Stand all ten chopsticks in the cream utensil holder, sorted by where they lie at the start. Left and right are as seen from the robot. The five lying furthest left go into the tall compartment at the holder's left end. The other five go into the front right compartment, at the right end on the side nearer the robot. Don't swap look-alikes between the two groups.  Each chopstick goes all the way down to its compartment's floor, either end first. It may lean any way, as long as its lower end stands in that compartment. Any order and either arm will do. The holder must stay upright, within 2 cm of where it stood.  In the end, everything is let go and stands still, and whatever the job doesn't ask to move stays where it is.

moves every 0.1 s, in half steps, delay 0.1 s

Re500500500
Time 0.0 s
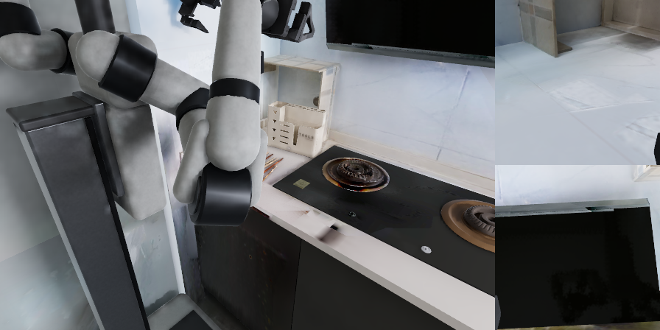C530 R525518419563536569428495569089e490558331 L473517512554560559457580458089e373470441

R501498501501500501500e501502501
R503496503504498504500e506502503
R507492504506498506500e508502506
R510488504507498504500e513500507
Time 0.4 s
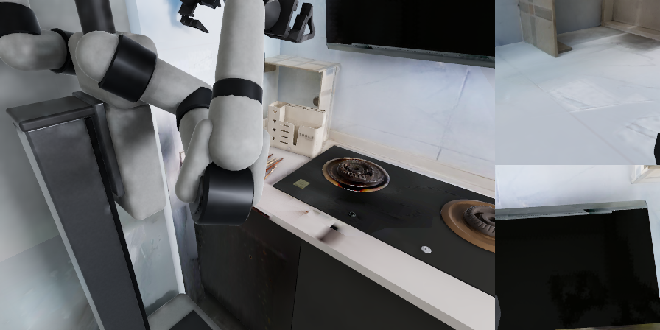C530 R525518420562537569427494569089e491558332 L473517512554560559457580458089e373470441

R514484503510498507500e515502510
R515480505511498509500e517502512
R518476507513496510500e521500513
R520476509514496512500e522500515
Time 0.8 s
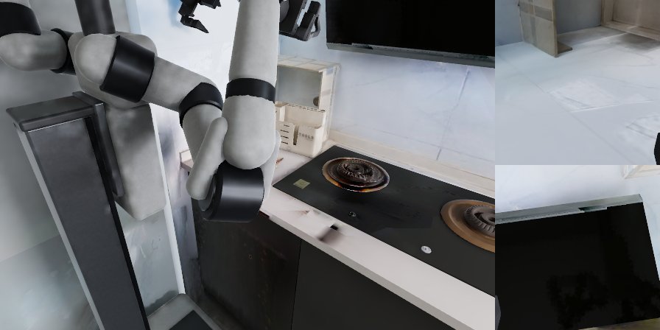C530 R528516421558537572426487566089e494558333 L473517512554560559457580458089e373470441

R521474510513496513500e525500517
R521474513514494514500e528498520
R521472516514494514500e528498520
R519470517515492516500e529496522
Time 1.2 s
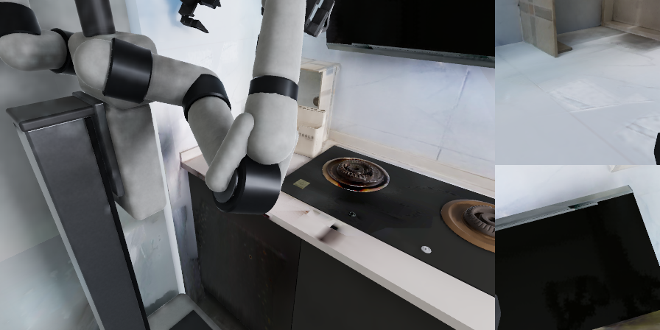C530 R533513425550537578426473561089e500557337 L473517512554560559457580458089e373470441

R519470523515492516500e532494525
R519470526514490517500e533492529
R515468530511488517500e535488530
R515466533511488517500e535484530
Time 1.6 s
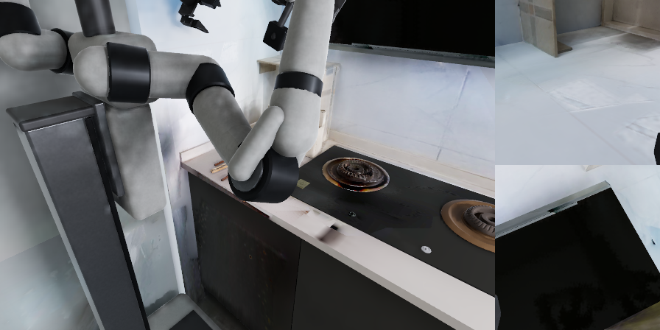C530 R537509431539537584426458553089e506556342 L473517512554560559457580458089e373470441

R509466538511488517500e533482532
R506468541510486519500e533482535
R499470545507484519500e535478536
R496470551504486518500e533474537
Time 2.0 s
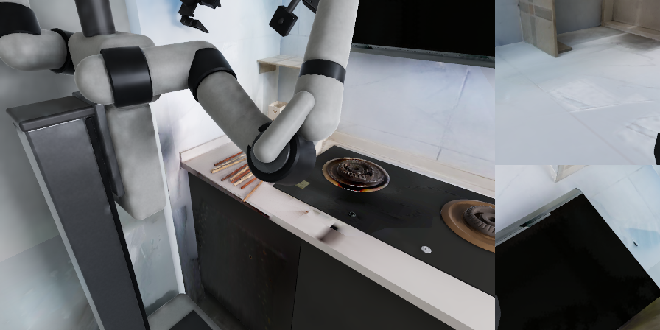C530 R539505440524538589428445542089e513552349 L473517512554560559457580458089e373470441

R489470555503484517500e532470539
R482472556500484517500e529466539
R476476559497484517500e526464539
R468480562494482514500e525460540
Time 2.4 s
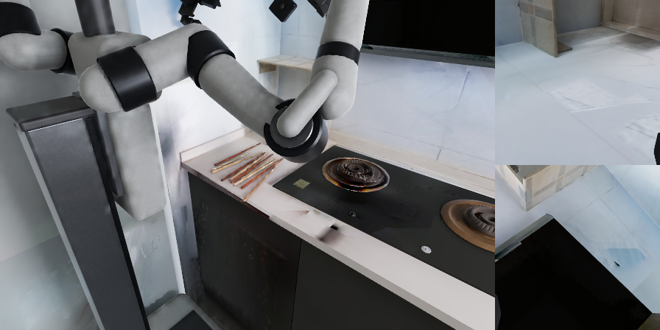C530 R536503452507541591432435535089e520546357 L473517512554560559457580458089e373470441

R462482562493482513500e522458540
R455486560491482511500e518454538
R449492560487484510500e515452538
R445496558483484508500e512450538
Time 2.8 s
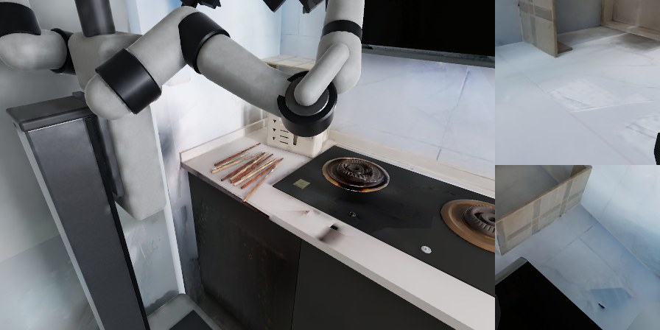C530 R528503465490549587435431532089e524537364 L473517512554560559457580458089e373470441

R441502554483484505500e508448537
R437506550482486504500e504446533
R434516544479488501500e501446530
R436522540477488500500e498446530
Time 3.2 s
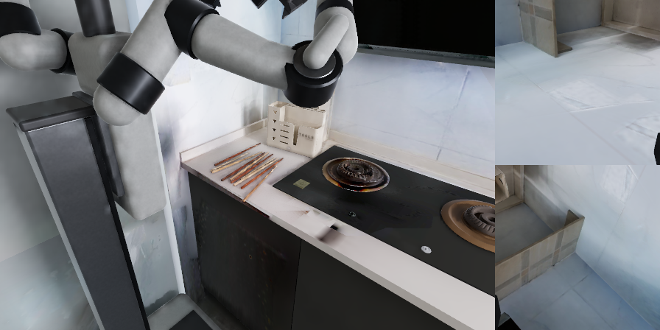C530 R517506475479559578435432534089e525529370 L473517512554560559457580458089e373470441

R437528533476490498500e494446528
R442536526475492497500e491448525
R443540519475494494500e488448522
R450544515473496492500e485448522
